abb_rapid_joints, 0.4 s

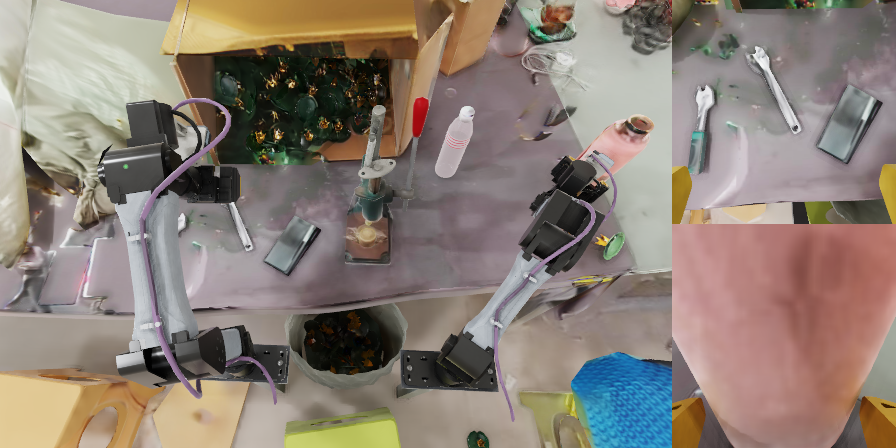R joints -35 145 91 38 12 5, 514 -640 55, 65 -72 -26, -75 -66 -3, 77. L joints 14 76 97 -83 6 11, 270 278 314, 47 1 -88, 2 -100 1, 93. Camera -114 17 929, 46 1 -89, 4 -100 0
T_ROB_R: MoveAbsJ [-35.3,144.8,91.1,38.5,12.1,4.9], vmax, fine, tool0;
T_ROB_R: g_MoveTo 76.9;
T_ROB_L: MoveAbsJ [13.6,76.2,97.1,-83.4,6.0,10.6], vmax, fine, tool0;
T_ROB_L: g_MoveTo 93.0;

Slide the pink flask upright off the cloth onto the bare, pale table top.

T_ROB_R: MoveAbsJ [-40.2,154.5,110.8,27.2,7.2,2.2], vmax, fine, tool0;
T_ROB_R: g_MoveTo 76.2;
